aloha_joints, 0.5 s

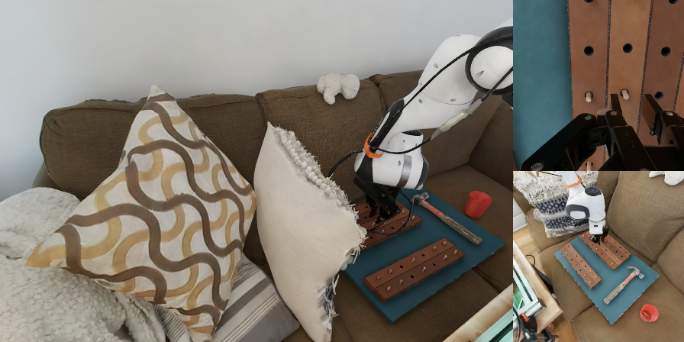R joints 18 59 -11 -114 53 169 47, 511 -11 108, 1 0 -100, 100 5 1, 28. Camera 1 733 880, 70 -37 -60, -43 -90 5
[0.312, 1.028, -0.199, -1.994, 0.919, 2.943, 0.820, 0.32]

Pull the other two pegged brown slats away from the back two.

[0.293, 1.074, -0.180, -1.957, 0.928, 2.958, 0.809, 0.32]
